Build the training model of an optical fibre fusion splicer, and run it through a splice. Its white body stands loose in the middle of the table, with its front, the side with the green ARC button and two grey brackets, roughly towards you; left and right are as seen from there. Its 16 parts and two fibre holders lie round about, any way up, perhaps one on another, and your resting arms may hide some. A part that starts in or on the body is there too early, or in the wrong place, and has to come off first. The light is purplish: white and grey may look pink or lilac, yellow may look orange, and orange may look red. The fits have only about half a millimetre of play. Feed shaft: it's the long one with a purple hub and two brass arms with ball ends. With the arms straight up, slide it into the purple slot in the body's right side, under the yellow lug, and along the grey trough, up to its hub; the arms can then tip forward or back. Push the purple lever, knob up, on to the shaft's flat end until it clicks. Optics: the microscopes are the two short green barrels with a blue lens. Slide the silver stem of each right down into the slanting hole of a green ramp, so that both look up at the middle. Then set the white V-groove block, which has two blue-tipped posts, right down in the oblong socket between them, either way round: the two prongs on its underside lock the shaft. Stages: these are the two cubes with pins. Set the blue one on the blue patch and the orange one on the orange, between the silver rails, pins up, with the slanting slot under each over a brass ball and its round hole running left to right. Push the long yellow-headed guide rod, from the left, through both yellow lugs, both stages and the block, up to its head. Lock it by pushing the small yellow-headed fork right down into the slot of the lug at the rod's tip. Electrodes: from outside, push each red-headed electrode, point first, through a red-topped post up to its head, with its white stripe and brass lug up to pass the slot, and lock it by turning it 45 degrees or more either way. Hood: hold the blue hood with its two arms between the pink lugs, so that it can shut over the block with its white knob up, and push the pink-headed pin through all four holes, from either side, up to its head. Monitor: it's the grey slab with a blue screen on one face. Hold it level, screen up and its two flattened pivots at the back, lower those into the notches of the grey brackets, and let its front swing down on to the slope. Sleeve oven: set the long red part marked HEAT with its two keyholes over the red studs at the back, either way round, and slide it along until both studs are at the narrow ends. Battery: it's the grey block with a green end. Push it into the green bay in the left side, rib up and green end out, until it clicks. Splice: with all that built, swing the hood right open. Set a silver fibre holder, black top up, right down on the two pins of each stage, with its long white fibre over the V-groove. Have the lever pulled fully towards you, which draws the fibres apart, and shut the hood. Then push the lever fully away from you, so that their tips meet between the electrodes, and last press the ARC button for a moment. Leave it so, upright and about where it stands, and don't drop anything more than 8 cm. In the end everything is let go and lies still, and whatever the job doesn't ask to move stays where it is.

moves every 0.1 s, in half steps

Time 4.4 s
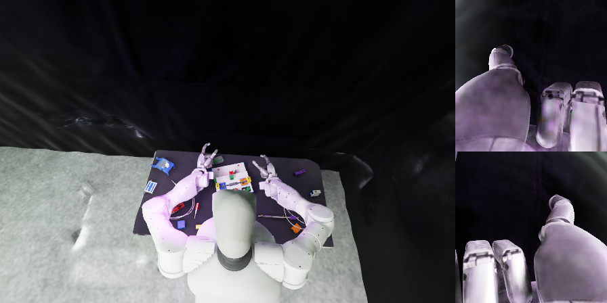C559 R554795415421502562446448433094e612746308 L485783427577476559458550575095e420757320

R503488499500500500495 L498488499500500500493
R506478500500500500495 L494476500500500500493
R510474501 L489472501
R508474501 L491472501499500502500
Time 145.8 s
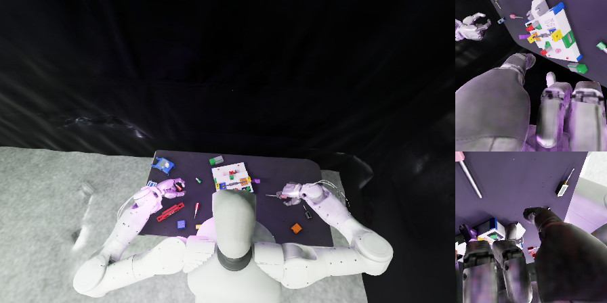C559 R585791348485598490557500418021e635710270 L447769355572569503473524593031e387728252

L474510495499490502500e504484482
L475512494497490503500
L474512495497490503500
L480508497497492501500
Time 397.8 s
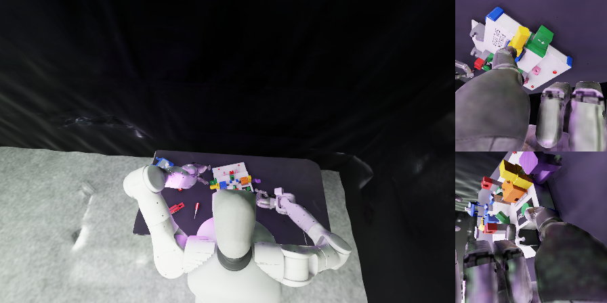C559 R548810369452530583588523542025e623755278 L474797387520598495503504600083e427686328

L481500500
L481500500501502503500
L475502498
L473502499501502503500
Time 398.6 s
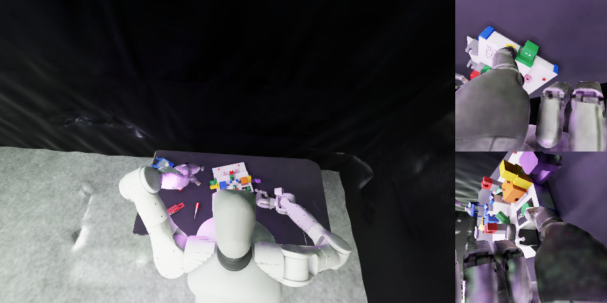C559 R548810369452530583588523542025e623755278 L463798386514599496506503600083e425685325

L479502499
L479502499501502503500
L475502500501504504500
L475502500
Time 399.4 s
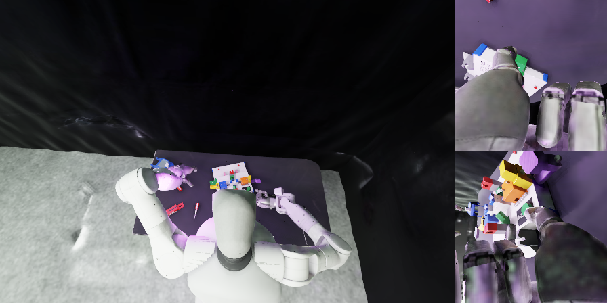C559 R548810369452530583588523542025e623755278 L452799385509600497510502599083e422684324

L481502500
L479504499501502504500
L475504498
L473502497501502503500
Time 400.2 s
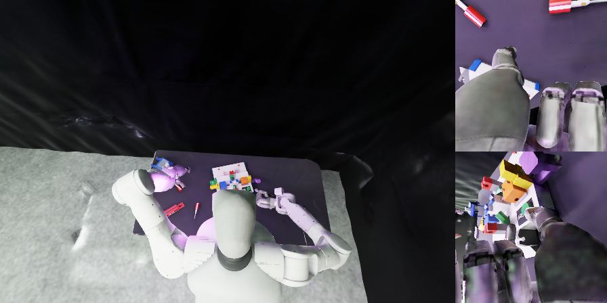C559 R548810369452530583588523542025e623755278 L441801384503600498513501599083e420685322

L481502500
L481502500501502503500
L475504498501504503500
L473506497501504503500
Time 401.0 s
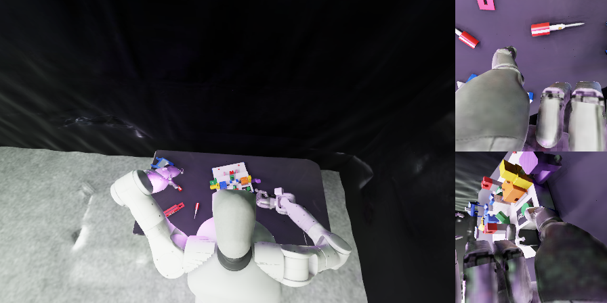C559 R548810369452530583588523542025e623755278 L430803384497600499516501599083e418686322

L480504497501502503500
L482504498
L477506499501502503500
L473508497501502504500
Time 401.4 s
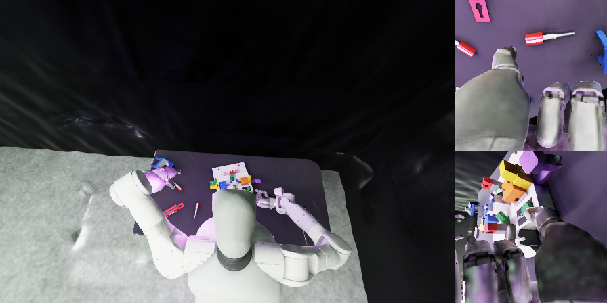C559 R548810369452530583588523542025e623755278 L425804384495600500517501598083e417687321

L473506497501502504500
L475506498501504504500
L475508498501504503500
L473508497501502503500
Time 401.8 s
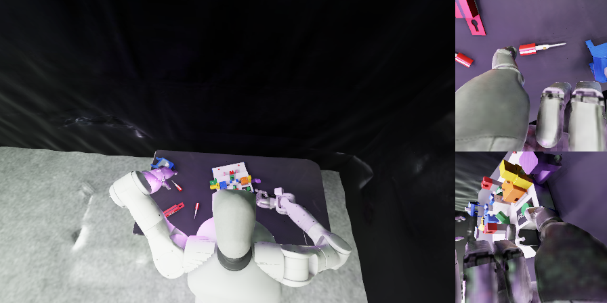C559 R548810369452530583588523542025e623755278 L419806383492600501519501598083e416688322

L479506499
L481504500501502503500
L477506499502504505500
L475508498
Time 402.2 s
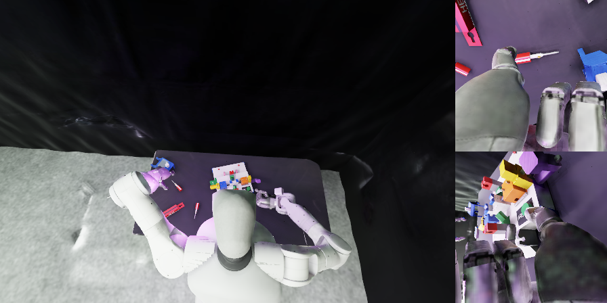C559 R548810369452530583588523542025e623755278 L414807383489599502521500598083e415690322

L473510497501502504500
L473510497
L475508498501502503500e487510495
L476508496501504504500
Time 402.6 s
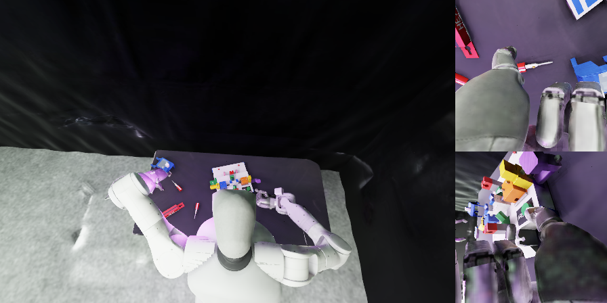C559 R548810369452530583588523542025e623755278 L409809382487599503522500598083e413692322

L481506500
L481506500501502503500
L475510498
L473510497501502504500
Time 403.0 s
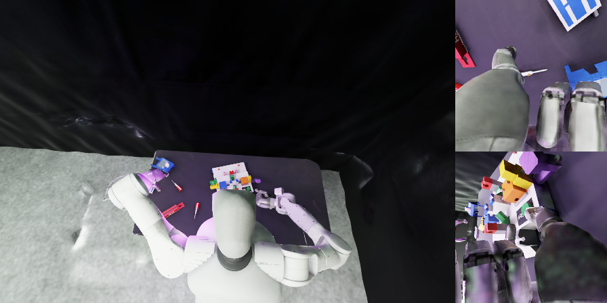C559 R548810369452530583588523542025e623755278 L403811382484599504524500597083e412694322

L476510496
L475510498501502503500
L475510498501504504500
L475510498
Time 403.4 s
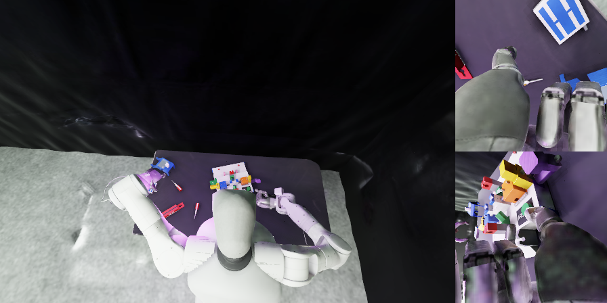C559 R548810369452530583588523542025e623755278 L398813382481598505525500597083e411696322

L482508498501502503500
L484506497
L484506499501502503500
L484508499
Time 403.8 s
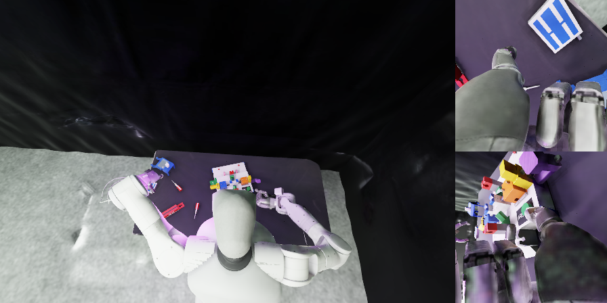C559 R548810369452530583588523542025e623755278 L394814381480598506526500596083e410698322

L484506499501502503500
L488504498
L488504498
L490506499499502502500
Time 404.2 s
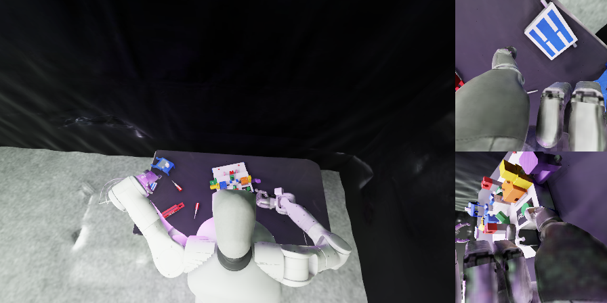C559 R548810369452530583588523542025e623755278 L391815381478597506527500596083e410700322

L492504499
L492502499
L492504499
L494504500501502503500
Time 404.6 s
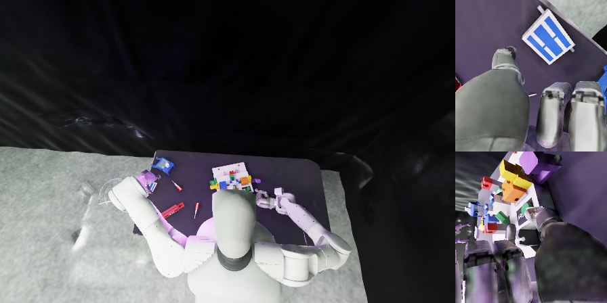C559 R548810369452530583588523542025e623755278 L389816381478597506528500596083e409701322

L494502500
L494502500
L494504498
L494504498
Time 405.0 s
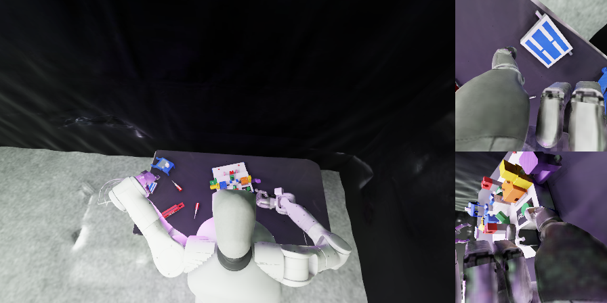C559 R548810369452530583588523542025e623755278 L388817381477597507528500596084e409702322

L494502500
L494502500499502502500
L494502500
L494502500
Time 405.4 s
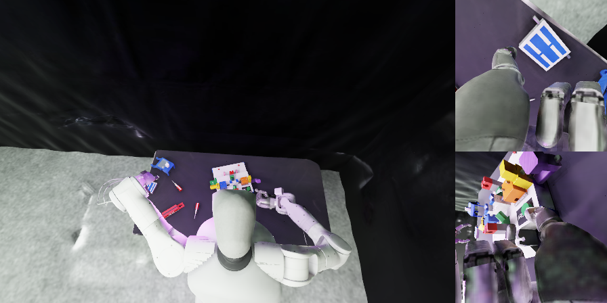C559 R548810369452530583588523542025e623755278 L386817381476597507529501596084e409703322

L496502499
hold
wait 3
L497512501
L495524502
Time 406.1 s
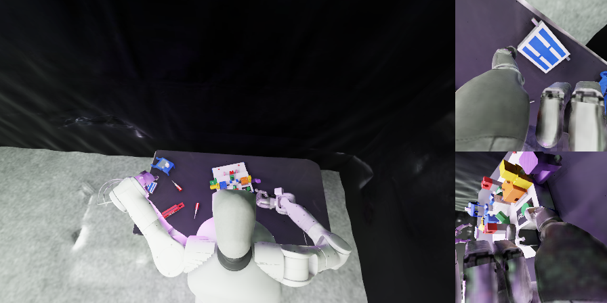C559 R548810369452530583588523542025e623755278 L385819381476597507529500596084e408705323

L494528500502500501500
L493528502
L496516501
L498514499
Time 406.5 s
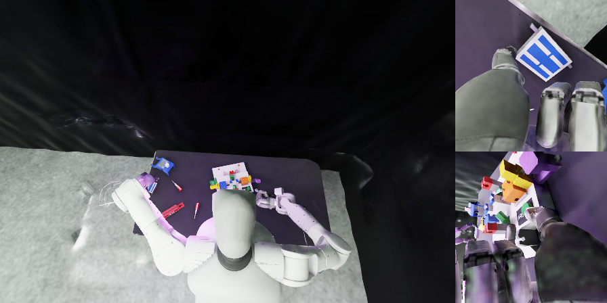C559 R548810369452530583588523542025e623755278 L384824381476597508529500596084e408709324

L495520502
L493522502
L496518501
L498516499
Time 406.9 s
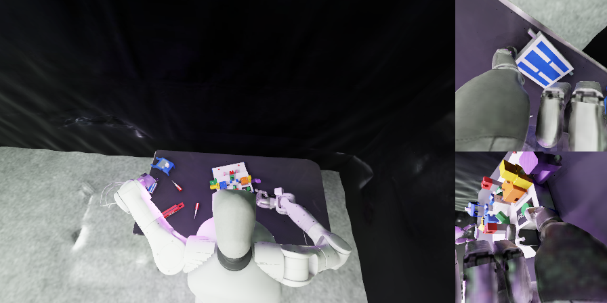C559 R548810369452530583588523542025e623755278 L383827382475597508529500596084e408713324

L498508499500500500478e492508493
L498502499500500500478e492502493
L500500500500500500492
L500500500
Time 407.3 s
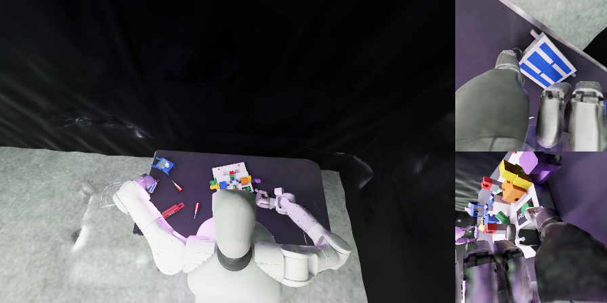C559 R548810369452530583588523542025e623755278 L383828381476597508529500596069e407714323

hold
hold
L500500500502500501507
hold
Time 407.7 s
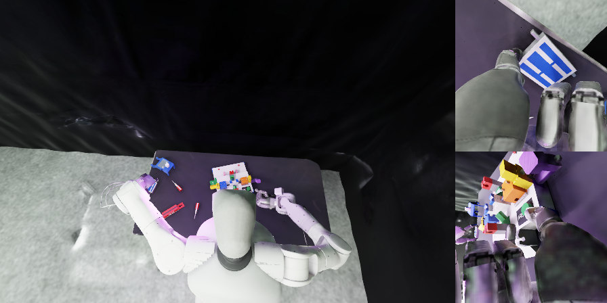C559 R548810369452530583588523542025e623755278 L383828382476597508529499596069e407714323

hold
hold
hold
hold
L500500500500500500520
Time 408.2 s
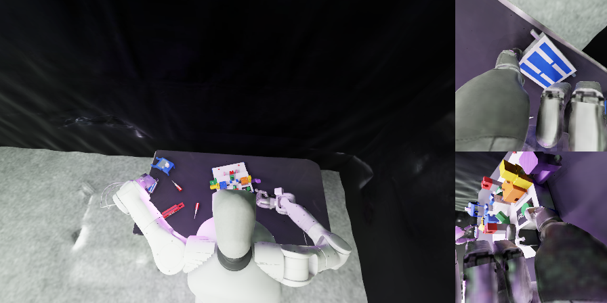C559 R548810369452530583588523542025e623755278 L383828382476597508529499596072e407714323

L500500500500500500520
L503488499500500500509
L507478498
L506472500
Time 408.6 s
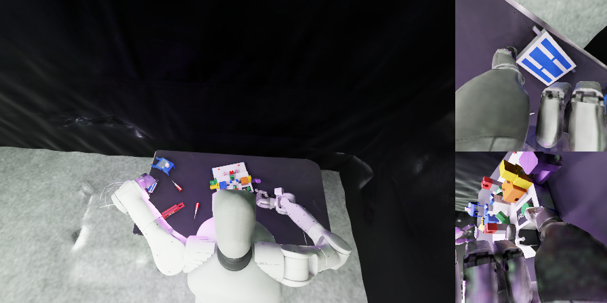C559 R548810369452530583588523542025e623755278 L384825381476597508529500596083e407711323

L504478501
L506478502
L506474500
L506472500
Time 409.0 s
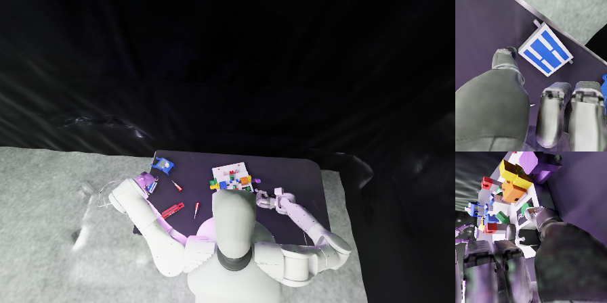C559 R548810369452530583588523542025e623755278 L385820381476597508529499596083e407706322

L504478499
L502490501
hold
hold
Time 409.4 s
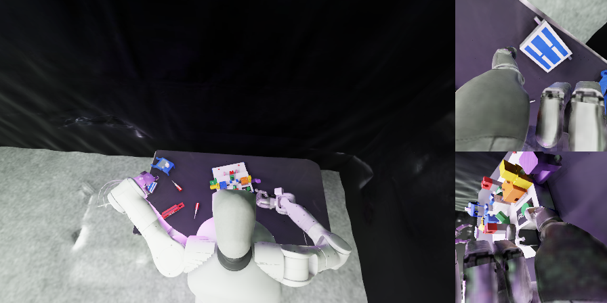C559 R548810369452530583588523542025e623755278 L386818381476597508529499596083e407704321

hold
L503498499500494500500
L507498498503486499500
L506496500504486499500
L505496498503486499500
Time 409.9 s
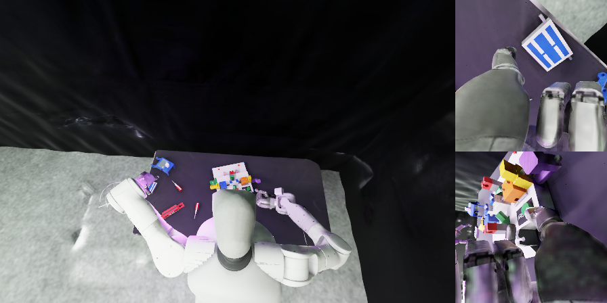C559 R548810369452530583588523542025e623755278 L387818380476597508522498597083e407702321

L507498498503484499500
L507498498503484499500
L503498499502492501500
hold
